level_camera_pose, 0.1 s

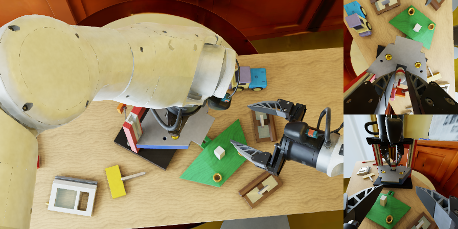R 150 872 240, -84 37 41, 44 -1 90, 78. L 7 868 278, -11 99 4, -23 1 -97, 22. Camera 1064, 0 96 29, 100 0 0
R538718310416537541544499590078 L502717319489599504477501403022

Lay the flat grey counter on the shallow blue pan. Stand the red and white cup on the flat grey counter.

R538718310417537541544499590077 L502718319490599503477500403000
